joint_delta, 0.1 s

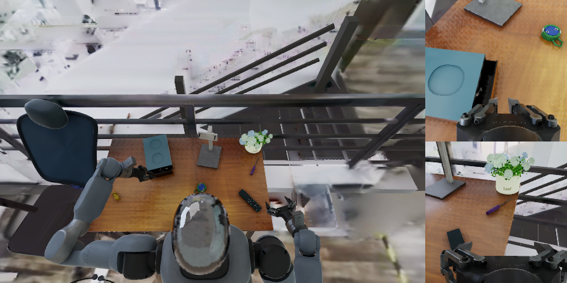R joints -117 71 71 135 27 -28 -30, 302 -344 112, 80 19 -57, 24 -97 0, 103. L joints 43 -23 -12 -95 -16 28 68, 458 311 78, 23 -49 -84, -92 -39 -3, 19. Camera -94 -32 1268, 55 1 -84, -1 -100 -1

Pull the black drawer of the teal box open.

L445482536528533493535499
